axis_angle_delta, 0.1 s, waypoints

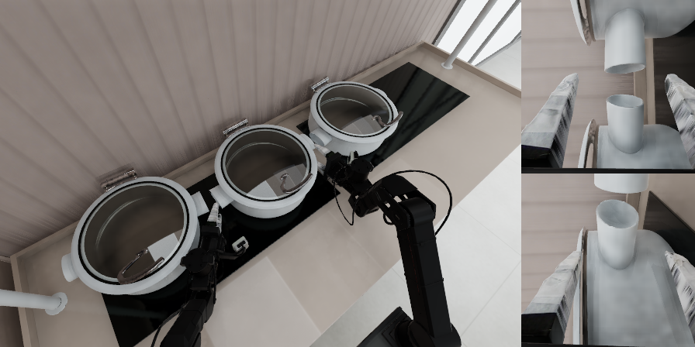R 564 -455 75, 99 2 -11, -11 -1 -99, 73. L 555 -51 84, 78 -63 -5, -4 4 -100, 71. Camera 239 2 768, 45 -30 -84, -55 -83 0

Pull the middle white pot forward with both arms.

right position: 2.7 0.0 0.0; rotation: -0.37 -0.90 -0.22 1.2; gripper: 7.2
left position: 2.2 -1.3 -0.8; rotation: -0.77 -0.63 0.11 0.7; gripper: 7.0
